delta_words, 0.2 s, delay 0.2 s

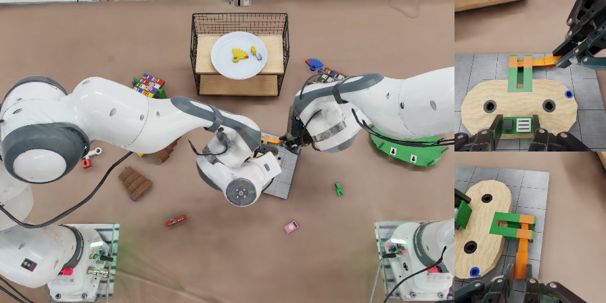R 163 1028 387, -50 86 10, 18 -1 98, 15. L 64 1015 307, 15 86 48, 96 0 -29, 35. Camera 1065, -3 95 32, 100 3 0

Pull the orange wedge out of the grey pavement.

R right 2 down 2 near 2 tipaway 0 close 15 L left 24 down 4 away 1 ccw 6 close 35
